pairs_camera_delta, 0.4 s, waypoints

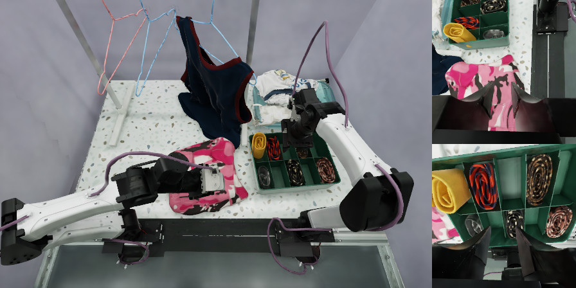R 273 13 799, 0 23 97, 100 -1 0, 45. L -3 125 675, 85 10 52, 9 94 -32, 30. Camera 854, 0 -48 -87

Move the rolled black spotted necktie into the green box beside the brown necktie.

R: position x=+22 y=+28 z=+22 rotation rx=-0.6 ry=-2.6 rz=-4.5 grip=-1 | L: grip=-1
